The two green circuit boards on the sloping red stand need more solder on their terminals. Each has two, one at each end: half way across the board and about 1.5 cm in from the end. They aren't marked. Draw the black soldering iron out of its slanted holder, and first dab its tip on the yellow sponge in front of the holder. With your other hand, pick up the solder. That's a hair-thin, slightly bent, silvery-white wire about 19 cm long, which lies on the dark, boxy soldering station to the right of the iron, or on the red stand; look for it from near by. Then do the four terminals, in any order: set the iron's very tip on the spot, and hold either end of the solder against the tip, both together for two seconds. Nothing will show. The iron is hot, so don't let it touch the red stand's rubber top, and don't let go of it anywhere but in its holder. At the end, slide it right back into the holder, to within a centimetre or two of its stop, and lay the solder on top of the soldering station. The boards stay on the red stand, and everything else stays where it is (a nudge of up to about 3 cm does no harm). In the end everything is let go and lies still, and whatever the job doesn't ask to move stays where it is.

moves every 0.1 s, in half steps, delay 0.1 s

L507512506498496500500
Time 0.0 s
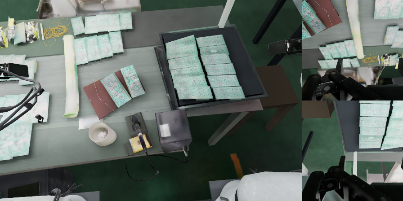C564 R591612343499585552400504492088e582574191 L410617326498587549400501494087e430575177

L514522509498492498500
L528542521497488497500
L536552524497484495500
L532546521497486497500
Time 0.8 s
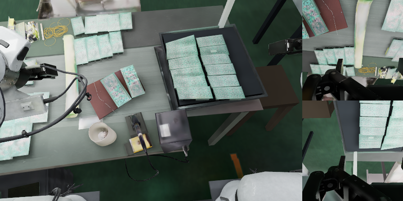C564 R591612343499585552400504492088e582574191 L420633333493589544403505476087e433567185

L523534517498488498500
L529542519497484495500
L543560528495482497500
L524538522498490498500
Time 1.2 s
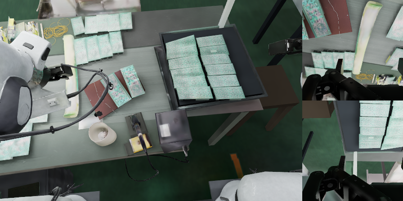C564 R591612343499585552400504492088e582574191 L427642336491591541406506466087e435561193

L520532519498490498500
L529540519497484495500
L543562526495482497500
L528538522498490498500
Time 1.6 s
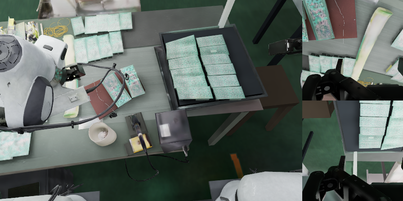C564 R591612343499585552400504492088e582574191 L433651340490592538410508457087e437555203

L522530519498490498500
L527540518497484495500
L541560527495482497500
L525540524498490498500
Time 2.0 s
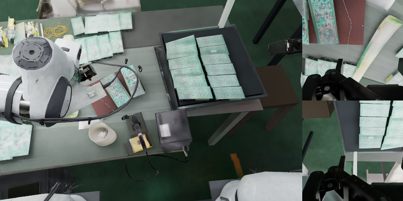C564 R591612343499585552400504492088e582574191 L439660344488593535415509448087e440551215

L522532519498490498500
L529540517498484498500
L543560526495482497500
L525540524498490498500
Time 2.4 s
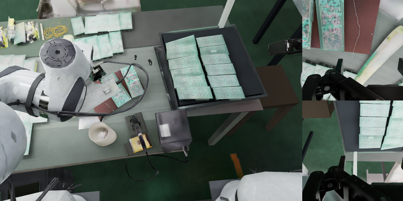C564 R591612343499585552400504492088e582574191 L445669347487594531421509439087e442548228

L517536514498490498500
L522548503498484498500
L536564504497484497500
L522544513498490498500
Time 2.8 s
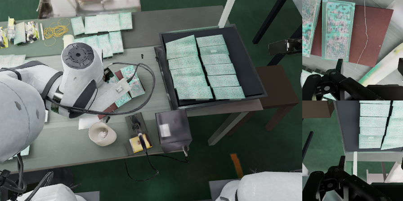C564 R591612343499585552400504492088e582574191 L450679349486595528428510432087e443547241

L508530502500492500500
L506526489500492500500
L509530486
L506526493500496500500
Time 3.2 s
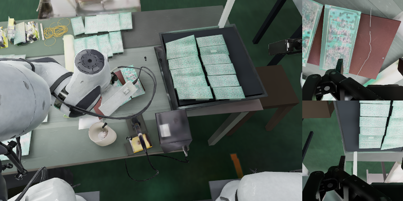C564 R591612343499585552400504492088e582574191 L453686349485595526432509427087e441548250

L505520497500494500500
L507516497
L502508498
L501508496
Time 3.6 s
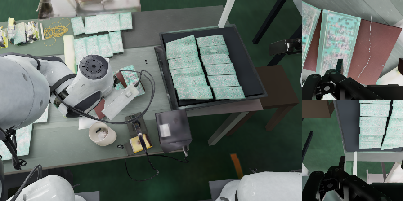C564 R591612343499585552400504492088e582574191 L453690347485595526434509425087e439548254

L503510495500498498500
L504514493
L501514494500498500500
L500506498
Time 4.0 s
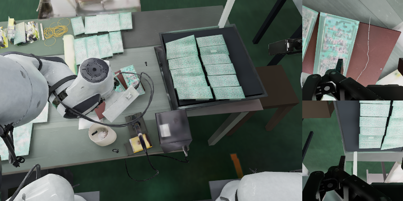C564 R591612343499585552400504492088e582574191 L453692346485596525435510425087e438548256

hold
hold
hold
hold
L500510500500498500460
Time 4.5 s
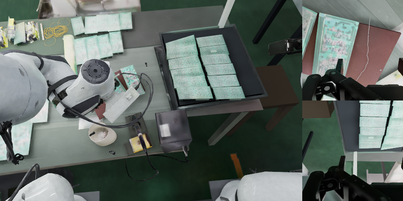C564 R591612343499585552400504492088e582574191 L454693346484595525435509424087e437548257

L500518498500498498460
L500526500500498498460
L498528502500498498460
L497526503502498500460
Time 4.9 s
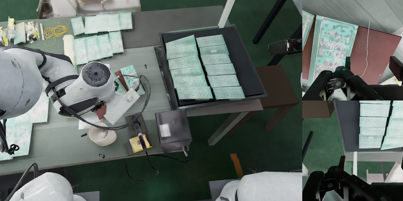C564 R591612343499585552400504492088e582574191 L453696345485596525436510423061e432549262

L500528502502498498460
L497526503502498498464
L497524505500498500473
L499516506500500500482
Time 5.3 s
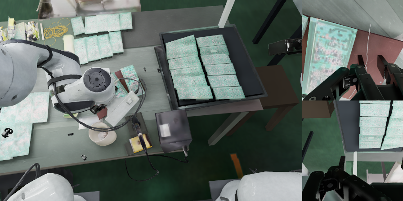C564 R591612343499585552400504492088e582574191 L452702346484595526438511422019e425552269

L501512506500500500492
L497514503
L499514504
L502512502
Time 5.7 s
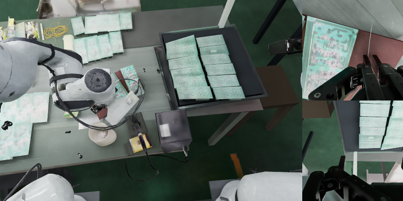C564 R591612343499585552400504492088e582574191 L452704346484595526438510422011e423553272

L500506502
L500506502
L500506502
L500506502
